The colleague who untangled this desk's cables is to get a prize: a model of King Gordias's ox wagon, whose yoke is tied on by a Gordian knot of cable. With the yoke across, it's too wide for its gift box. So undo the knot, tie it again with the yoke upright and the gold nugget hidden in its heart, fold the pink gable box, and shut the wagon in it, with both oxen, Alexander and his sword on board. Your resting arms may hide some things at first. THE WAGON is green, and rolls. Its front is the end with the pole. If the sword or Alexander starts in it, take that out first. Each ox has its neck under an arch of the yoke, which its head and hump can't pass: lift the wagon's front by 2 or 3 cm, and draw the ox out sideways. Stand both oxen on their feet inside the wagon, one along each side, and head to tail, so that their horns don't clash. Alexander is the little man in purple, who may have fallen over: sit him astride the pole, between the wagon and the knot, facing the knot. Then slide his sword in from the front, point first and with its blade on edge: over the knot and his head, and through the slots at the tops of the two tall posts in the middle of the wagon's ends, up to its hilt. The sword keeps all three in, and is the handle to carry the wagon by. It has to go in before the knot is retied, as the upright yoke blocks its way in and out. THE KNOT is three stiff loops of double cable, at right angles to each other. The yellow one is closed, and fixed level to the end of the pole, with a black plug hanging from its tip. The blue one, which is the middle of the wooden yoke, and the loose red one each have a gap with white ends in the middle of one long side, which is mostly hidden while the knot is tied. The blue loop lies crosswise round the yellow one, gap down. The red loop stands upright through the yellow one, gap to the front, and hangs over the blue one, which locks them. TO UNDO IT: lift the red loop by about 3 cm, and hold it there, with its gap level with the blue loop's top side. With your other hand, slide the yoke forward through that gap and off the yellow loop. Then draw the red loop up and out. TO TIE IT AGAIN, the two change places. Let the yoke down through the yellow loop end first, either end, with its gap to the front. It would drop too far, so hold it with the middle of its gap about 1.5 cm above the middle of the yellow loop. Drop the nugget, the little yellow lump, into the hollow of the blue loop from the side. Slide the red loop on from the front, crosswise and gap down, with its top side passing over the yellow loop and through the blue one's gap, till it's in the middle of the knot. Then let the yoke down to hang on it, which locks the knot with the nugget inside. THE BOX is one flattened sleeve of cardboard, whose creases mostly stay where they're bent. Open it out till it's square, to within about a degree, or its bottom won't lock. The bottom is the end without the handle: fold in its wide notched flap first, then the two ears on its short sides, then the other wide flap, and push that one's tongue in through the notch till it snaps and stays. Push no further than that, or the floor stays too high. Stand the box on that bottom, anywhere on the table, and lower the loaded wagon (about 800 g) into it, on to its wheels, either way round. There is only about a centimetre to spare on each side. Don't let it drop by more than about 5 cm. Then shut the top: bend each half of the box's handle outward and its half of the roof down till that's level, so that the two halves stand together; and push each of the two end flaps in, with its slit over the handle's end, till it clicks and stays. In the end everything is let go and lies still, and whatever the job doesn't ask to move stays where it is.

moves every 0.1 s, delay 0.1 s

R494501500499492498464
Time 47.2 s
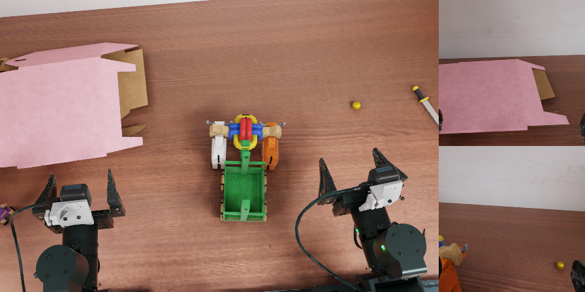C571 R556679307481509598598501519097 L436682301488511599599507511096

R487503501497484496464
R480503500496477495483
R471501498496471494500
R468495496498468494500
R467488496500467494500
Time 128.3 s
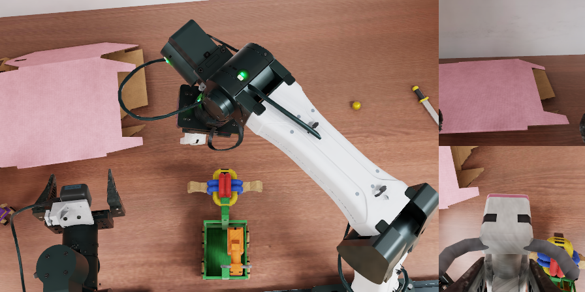C571 R489662317469593518595531499029 L436682301488511599599507512096

R488478466501500505490
R487496474
R488515478494501496490
R488525481492501493490
R485533478490501491490
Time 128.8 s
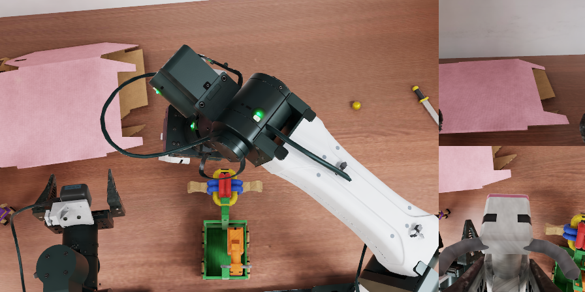C571 R483652304461590519592540503029 L436682301488511599599507512096

R486531485492501492490
R489539485491502488490
R492543482491502486490
R491546477491501484490
R493539484493502486490
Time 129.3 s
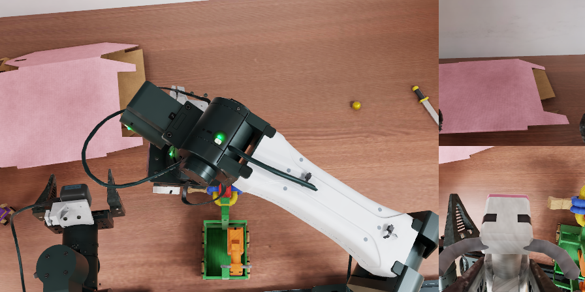C571 R478661293469595509595531500029 L436682301488511599599507512096

R495537483494502486490
R495537480494502486490
R495540473494501485490
R496541471494501483490
R500540472495501483490
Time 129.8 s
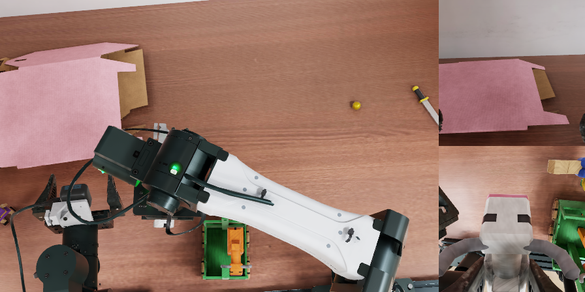C571 R475671281481598499598519500029 L436682301488511599599507512096

R500536476496502484490
R502531482498502486490
R507524488498502490490
R511519492499502493490
R513514495499502495490
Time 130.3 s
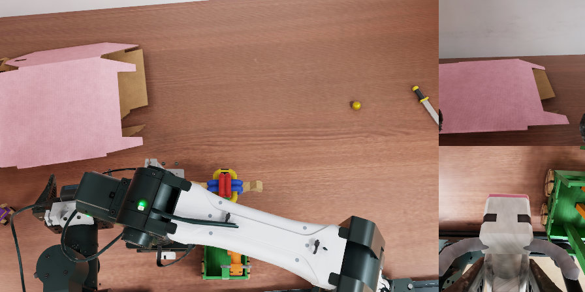C571 R476681270495600493600505500029 L436682301488511599599507512096

R510504495
R506498497
R505499498
R505503498
R506505497500500498490
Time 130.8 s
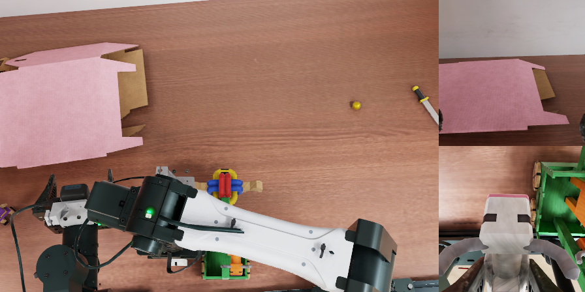C571 R480683268497600492600503499029 L436682301488511599599507512096

R506505497
R505504498
R503502500
R501501501500500499490
hold
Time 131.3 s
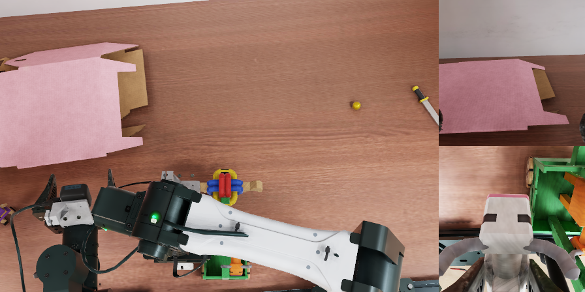C571 R482684267499600492600501499029 L436682301488511599599507512096

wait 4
R499501501
R499501501
R498501502
R498501502
R498501501
R498501502
R498501502
R498501502
R508504505501500498490
R518507509502500496490
R527510508501500495490
R528508508501500495490
R521504508502500497490
R517503507502500498490
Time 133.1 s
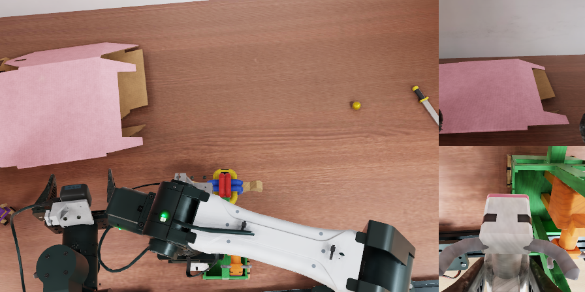C571 R489687267505599490600495499029 L436682301488511599599507512096

R516504506
R516504506502500498490
R514503506
R513502507502500498490
R509501504
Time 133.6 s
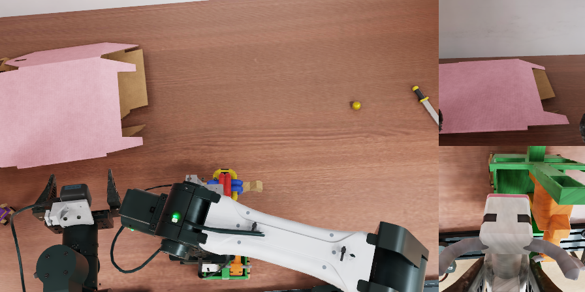C571 R493689266507599490600493499029 L436682301488511599599507512096

R506501501500500499490
R504500499
R504501500
R503501501
R504501501
R504501501
R504501501
R504500501
R504501501
R503501501
R504501501
R504501501
R504501501
R504501501
R504501501
R504501501
R504500501
R503500501
R502500500
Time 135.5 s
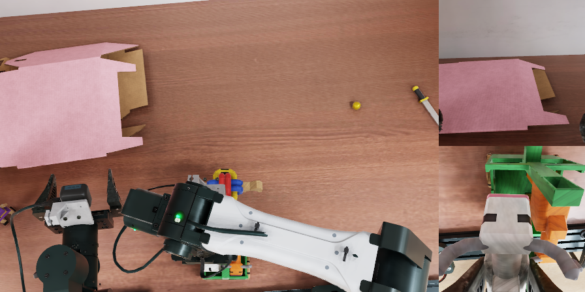C571 R494689266507599490600493499029 L436682301488511599599507512096

R502500500
R502500500
R503508500
R504515500
R503518498499500501490
R502517497499500502490
R501516496499500504490
R501515495499500506490
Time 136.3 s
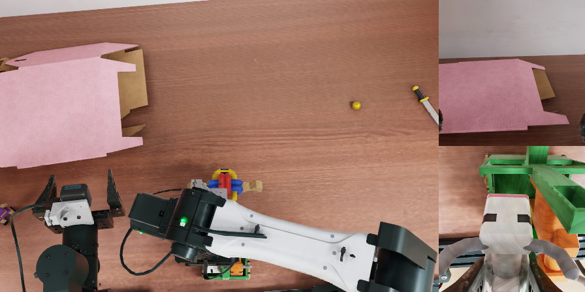C571 R495696266504599490600496499029 L436682301488511599599507512096

R502516496498500503490
R501514497
R500513497498500499490
R500512498
R500512498498500498490
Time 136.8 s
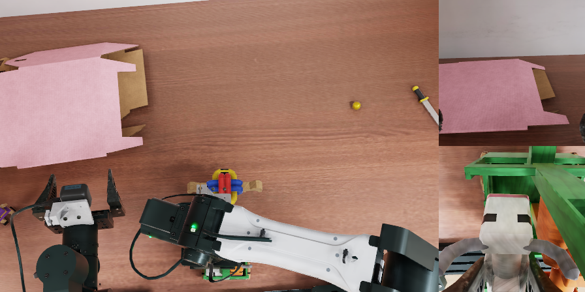C571 R495700265501599490600499498029 L436682301488511599599507512096

R501512499498500498490
R500507500499500499490
R499503501500500500490
R499504501
R499504501
R499504501
R498504501
R499504501
R499504501
R499504501
R499503501
R499503501
R499503501
R499504501
R499503501
R499503501
R499503500
R500501500
R500500500
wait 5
R500500500500500500514 L489503496494496497500
R500500500500500500510 L478505492489491494500
R499485501500500501508 L473502490487489491500
R498470501501500502500 L475496490488490490500
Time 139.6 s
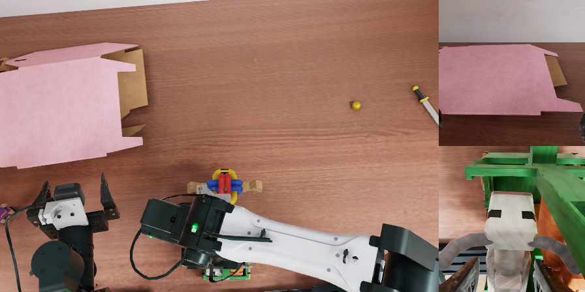C571 R495700265501599490600499499039 L431686298480522595598506519096

R495468502501500504500 L485494494493495492500
R491461503502500506500 L485496494492495492500
R494458502501500504500 L482498492490493491500
R494455510502499505522 L476499491487491490500
R493456518502497506522 L474498491487491491500
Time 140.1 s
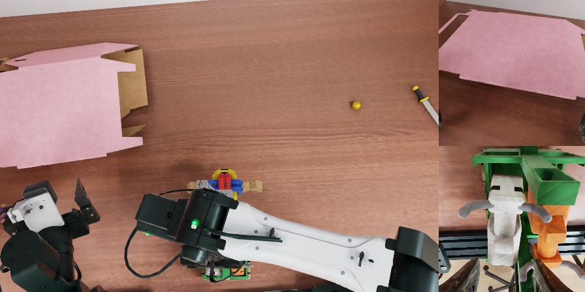C571 R496688265502599490600498499050 L419688293468545583593498537096

R507465523503496506510 L477497493488492492500
R519474524504494506500 L481497494490494494500
R531480523504492504500 L483496495492495495500
R527485515503493503500 L488495497495497498500
R530490515503492501500 L487495497495497497500
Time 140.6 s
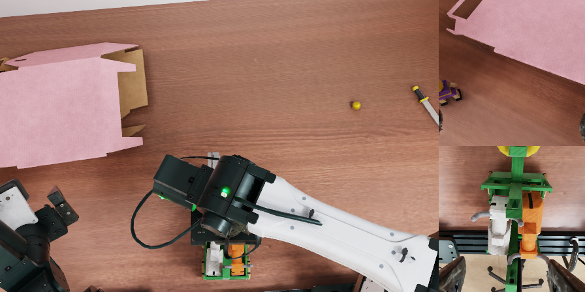C571 R501679274495600493600505501060 L411690289465561571587495548096

R533493517504491500500 L485496496493495496500
R540492521504491501500 L481497495491494495500
R529492514504492501500 L486496497494496498500
R519496521504492500500 L483495495494495499500
R511502530504492499500 L481496493492493498500
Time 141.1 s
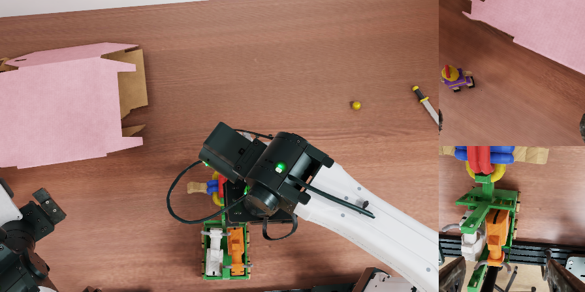C571 R512675282491600496599509508060 L406692287466572561583494555096

R511505540504492498500 L477497492490492497500
R506505531503493498500 L482497494493494499500
R505503534504492499500 L481496493493494499500
R505499539505492501500 L480497492491493498500
R507500547506493501500 L476496493490492497500
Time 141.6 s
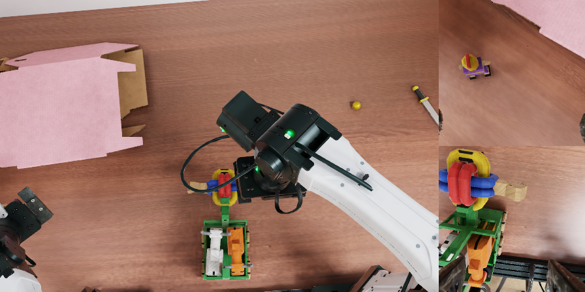C571 R517679294492600497599508512060 L400693284466581548578495563096

R504499535505493500500 L481497494493493498500
R507500534505493499500 L484502496495495500500
R510500538505493500500 L484505500496496501500
R514502546506494500500 L482510502496496500500
R510501534505494499500 L484505502498496501500
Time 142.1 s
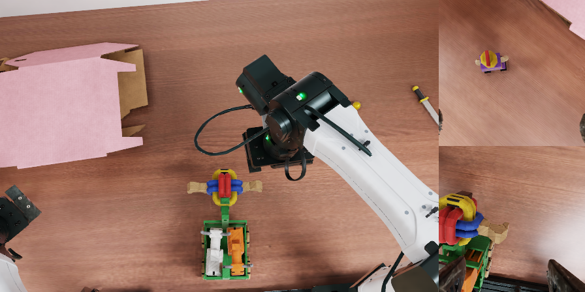C571 R522681309491600501598508516060 L395698284469587538574498567096

R512501532505493499500 L486502501499496501500
R515500536505493499500 L487500502499496502500
R520502543505494499500 L486502502499496501500
R514502533504495498500 L488500502499497501500
R516502531504494498500 L490496502500497501500
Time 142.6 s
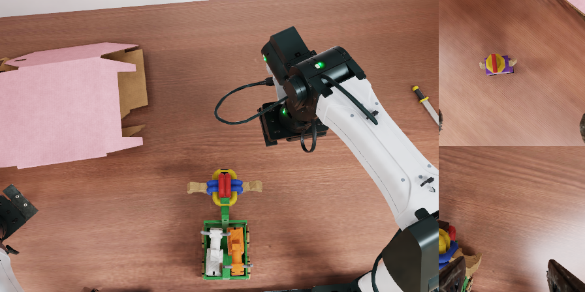C571 R529684320492600504598507520060 L392701284469589534573499568096

R520501533505494498500 L491493502501498502500
R526503539506494498500 L492493502501498503500
R519502530504495498500 L492494501501498502500
R520503528504494498500 L493494501501498502500
R523503530504494498500 L493494501501498502500
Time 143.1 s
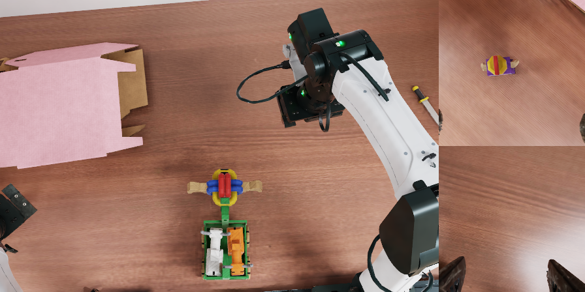C571 R537686330493600507597505524060 L392701284469589533573500569096

R530504535505494497500 L493494501501498502500
R523503527503495498500 L493494502501498502500
R524504525503494497500 L493494501501498502500
R527503527504494497500 L493494501501498502500
R533505531504495497500 L493494502501498502500
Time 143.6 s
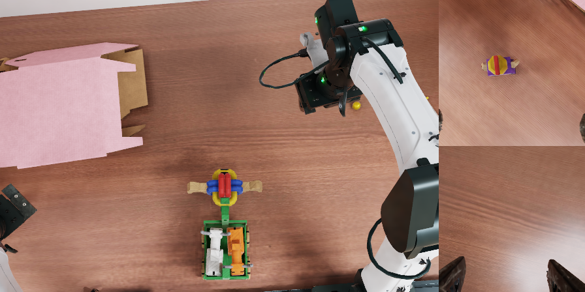C571 R549690340494599510596503529060 L392701284469589533573500569096

R526504524503495497500 L493494502501498502500
R526505522503495497500 L493494502502498502500
R529505523504494497500 L493494502502498502500
R537506526504495496500 L494494502
R529504520503496497500 L494494501
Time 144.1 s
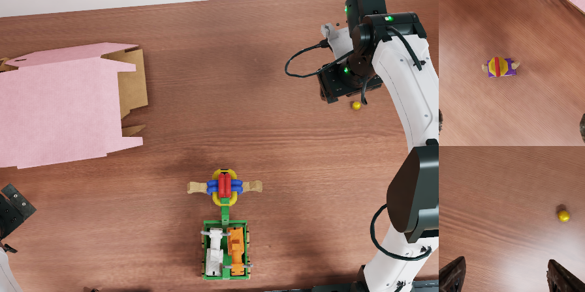C571 R560693347496599512595500531060 L391701284468589533572500569096

R529505519502495497500 L494494501
R532505520503495497500 L494494501
R539507522503495496500 L494494501
R530506517502496497500 L494494501
R530506515502495496500 L495495502
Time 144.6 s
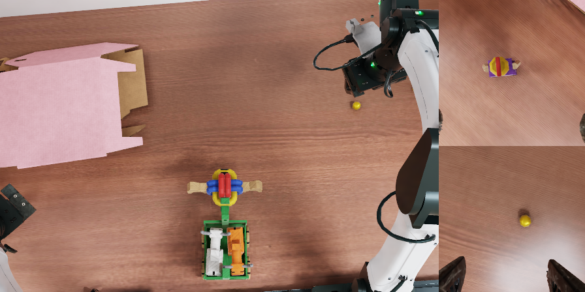C571 R575697352499599514594497534060 L391701284468589534572500570096

R533506516503494496500 L496496502
R541507517503495496500 L498497501
R533506513501496496500 L498498500
R532507512501496496500 L498498500
R534507512502495496500
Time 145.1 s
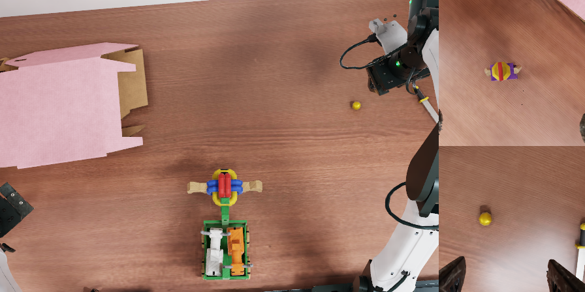C571 R588700355501599515593493537060 L390700284467588534571500570096

R542509512502495496500
R534507509501496496500 L499498500
R533507508501496496500
R535507508502495496500
R539508508502495496500
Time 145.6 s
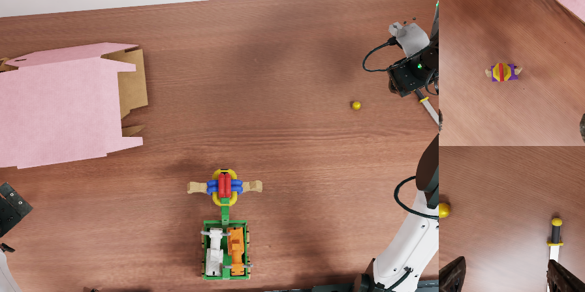C571 R600703357504599517591490539060 L390700284467588534571500570096

R535507505501496496500
R524511507500496497500
R516513509501496498500
R513515510501497498500
R513514507
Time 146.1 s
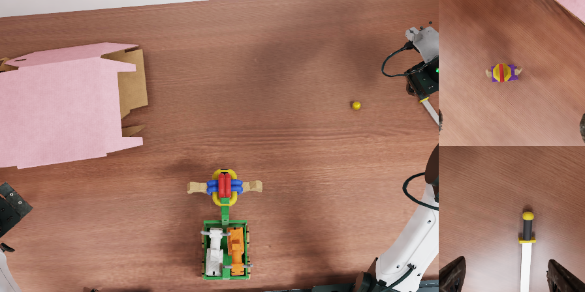C571 R611707358506598518590487542060 L390700284467588534571500570096

R510513504
R509512504
R508511504
R508512504
R508512504
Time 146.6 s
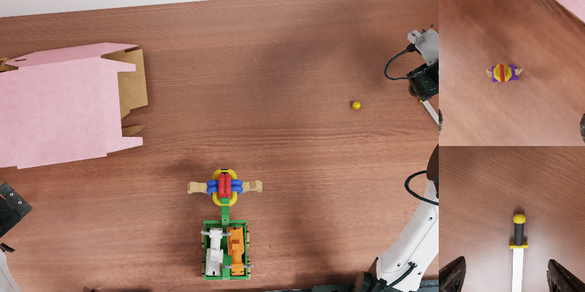C571 R614711358507598519589486543060 L390700284467588534571500570096

R508512504
R507509504
R505507503
R504505503
R503504503
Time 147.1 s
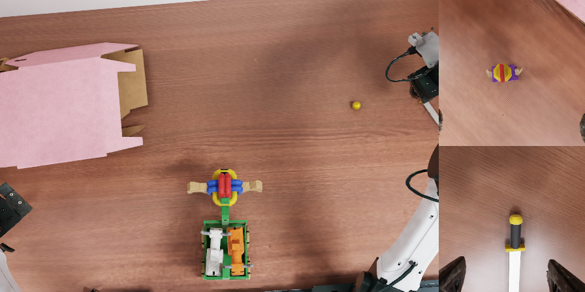C571 R615713359507598518589486543060 L390700284466588534571500570096

R503504503
R503504503
R503504503
R503504503
R503503503
R503501503
R503498503
R502497503
R501498502
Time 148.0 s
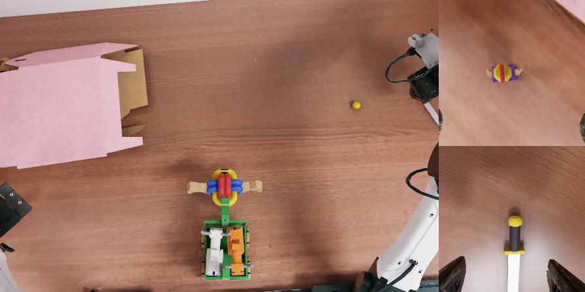C571 R616715359507598518589486543060 L390700284466588534571500570096

R501499502
hold
hold
hold
hold
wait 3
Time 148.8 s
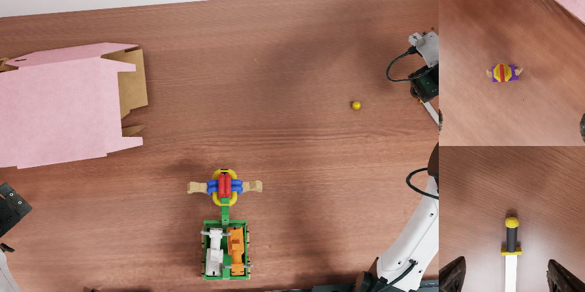C571 R616714359507598518589486543060 L390700284466588534571500570096

hold
R500509497498502500470 L496506504496498495460
R500518494497503500470 L493511508492495491460
R501523496497504500486 L487516510489492489475
R501525494497505501500 L486518509489491488493
R500526492496504501500 L490522507492493492500
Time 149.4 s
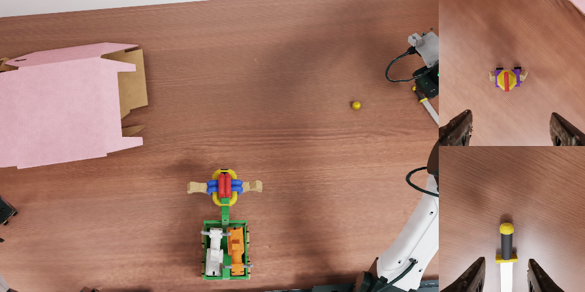C571 R617718361508598519589484542031 L386702286475594523566500575050

R499524491496503501500 L495526505496496496500
R498522491496503501500 L500527502497499498500
R497520491496503502500 L504527501498500498500
R496517490496503502500 L509526497496501496500
R497517492496502502500 L508525497497501496500
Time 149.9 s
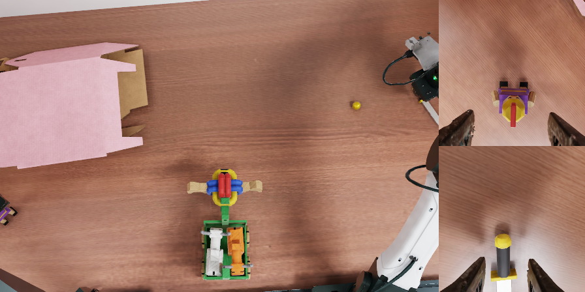C571 R618723362508598519590484541031 L382707288474594521563500578050

R497517494497501501500 L505522499497500497500
R498518495 L504523499497500497500
R498516496 L504523498497500497500
R498510497499501501500 L504518498498500498500
R499505499500500500500 L503513498
